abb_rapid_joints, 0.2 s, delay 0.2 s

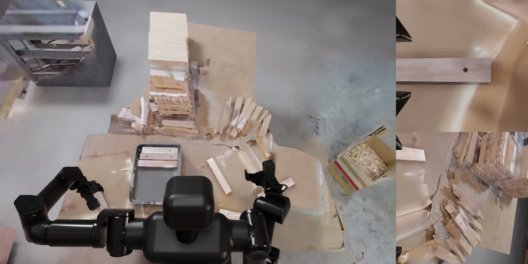R joints 26 -8 -25 -153 11 68 52, 361 -320 260, 79 25 -56, 30 -96 -1, 107. L joints -22 93 -62 -91 -41 -39 -34, 243 529 86, 0 0 -100, -59 81 0, 64. Camera -89 -27 1428, 48 0 -88, 2 -100 1
T_ROB_R: MoveAbsJ [25.7,-8.0,-25.1,-153.0,11.0,68.3,51.6], vmax, fine, tool0;
T_ROB_R: g_MoveTo 107.4;
T_ROB_L: MoveAbsJ [-21.6,93.3,-62.4,-91.3,-41.0,-38.7,-33.6], vmax, fine, tool0;
T_ROB_L: g_MoveTo 63.6;

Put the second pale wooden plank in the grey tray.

T_ROB_L: MoveAbsJ [-21.0,92.0,-62.8,-89.9,-42.1,-38.5,-32.8], vmax, fine, tool0;
T_ROB_L: g_MoveTo 64.7;
